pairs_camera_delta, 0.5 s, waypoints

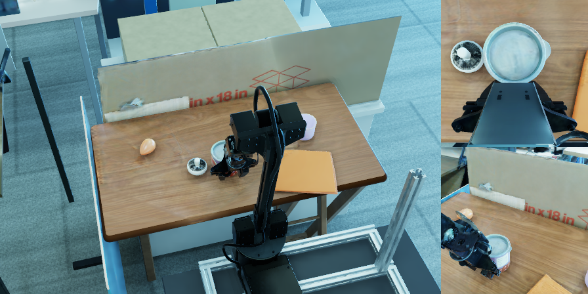R 23 57 1240, -11 31 95, 97 -18 17, 35. Camera 980, 0 -68 -74

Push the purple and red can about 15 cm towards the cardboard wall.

position x=-15 y=-52 z=+47 rotation rx=-1.3 ry=+0.1 rz=-0.5
